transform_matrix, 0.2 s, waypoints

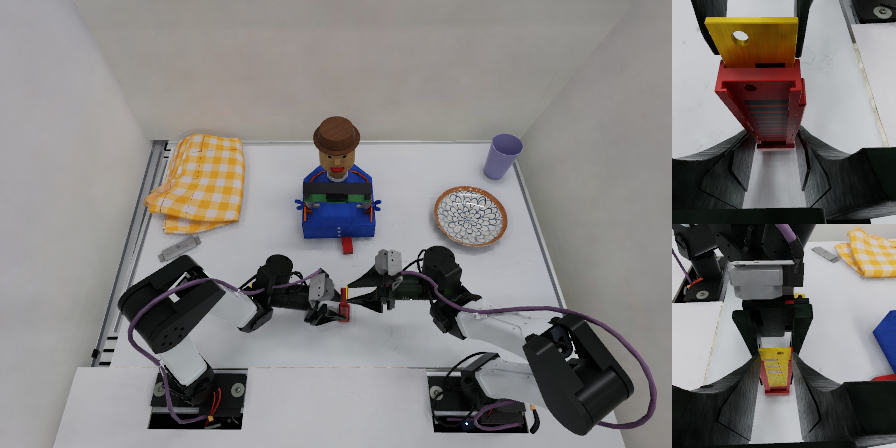R 179 -33 143, 3 100 -9, 100 -3 1, 30. L 179 -11 46, -2 -96 -27, -100 2 -1, 40. Camera -139 -17 935, 53 2 -85, 1 -100 -2
right matrix: -0.010 1.000 0.028 0.179 0.086 -0.027 0.996 -0.033 0.996 0.013 -0.085 0.143; gripper: 0.030
left matrix: -0.011 -1.000 -0.020 0.179 -0.268 0.022 -0.963 -0.011 0.963 -0.006 -0.268 0.046; gripper: 0.040

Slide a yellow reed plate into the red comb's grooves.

right matrix: -0.002 1.000 0.028 0.179 0.086 -0.028 0.996 -0.033 0.996 0.004 -0.086 0.143; gripper: 0.058
left matrix: -0.013 -1.000 -0.019 0.179 -0.268 0.021 -0.963 -0.011 0.963 -0.008 -0.268 0.047; gripper: 0.000
